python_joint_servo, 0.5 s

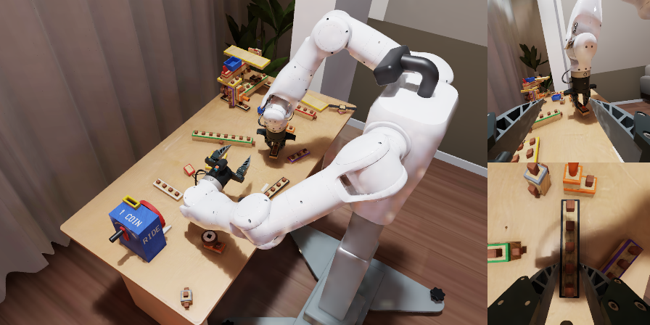R joints 22 -97 -77 -89 -107 -20 -26, 418 -147 35, 8 -24 -97, -95 -32 0, 31. L joints 42 -53 -13 -50 -74 -42 -74, 454 62 153, 5 -100 8, -98 -6 -17, 77. Camera -79 816 1036, 39 -58 -71, -83 -56 0
right.servo_j([0.387, -1.697, -1.344, -1.556, -1.861, -0.342, -0.448])
right.gripper.move(0.031)
left.servo_j([0.739, -0.920, -0.220, -0.872, -1.299, -0.732, -1.290])
left.gripper.move(0.077)

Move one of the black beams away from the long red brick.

right.servo_j([0.331, -1.706, -1.353, -1.518, -1.869, -0.341, -0.426])
right.gripper.move(0.000)
